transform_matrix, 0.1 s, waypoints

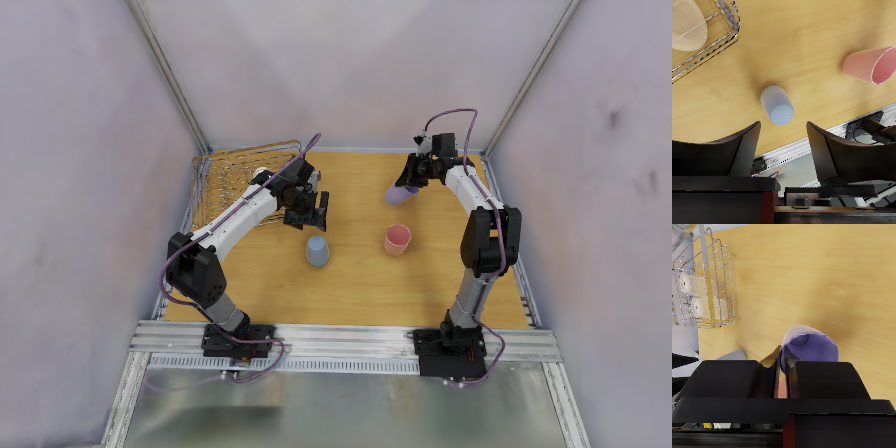R 474 -176 151, 51 53 -68, 22 -84 -49, 5. L 291 98 168, 28 -32 -90, -21 -94 27, 73. Camera -170 16 945, 52 1 -86, 3 -100 0
right matrix: 0.832 0.222 0.509 0.474 -0.100 -0.842 0.531 -0.176 0.546 -0.492 -0.678 0.151; gripper: 0.005
left matrix: 0.938 -0.207 0.277 0.291 -0.112 -0.940 -0.324 0.098 0.327 0.273 -0.905 0.168; gripper: 0.073

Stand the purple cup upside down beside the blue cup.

right matrix: 0.794 0.235 0.561 0.453 -0.255 -0.709 0.657 -0.153 0.552 -0.665 -0.503 0.201; gripper: 0.000
left matrix: 0.951 -0.179 0.251 0.291 -0.020 -0.849 -0.529 0.093 0.308 0.498 -0.811 0.185
